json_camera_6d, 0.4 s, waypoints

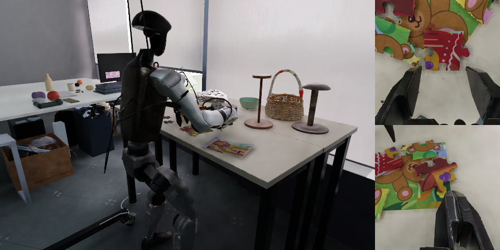R 125 6 1120, -32 26 91, 92 -13 36, 0. L -20 -9 1151, 15 96 25, -56 29 -78, 53. Camera 400, 0 -94 -33
{"right": {"position": [0.125, 0.006, 1.120], "rotation": [-0.217, -0.956, 0.199, 0.923, -0.134, 0.361], "gripper": 0.000}, "left": {"position": [-0.020, -0.009, 1.151], "rotation": [0.818, 0.026, -0.575, -0.557, 0.289, -0.779], "gripper": 0.053}}

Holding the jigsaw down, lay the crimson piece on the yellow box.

{"right": {"position": [0.125, 0.003, 1.120], "rotation": [-0.231, -0.954, 0.191, 0.919, -0.149, 0.365], "gripper": 0.000}, "left": {"position": [-0.017, -0.003, 1.151], "rotation": [0.812, 0.028, -0.583, -0.565, 0.285, -0.774], "gripper": 0.053}}
